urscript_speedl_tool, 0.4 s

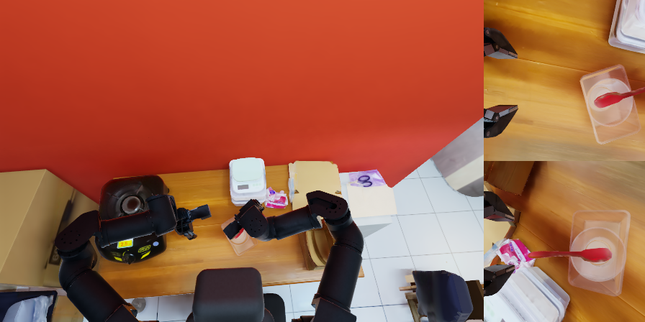R 63 1131 330, 25 95 20, -61 0 79, 60. L -230 1168 286, 17 98 3, 27 -2 -96, 63. Camera 1329, -1 88 47, 100 1 0

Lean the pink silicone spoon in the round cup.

halt
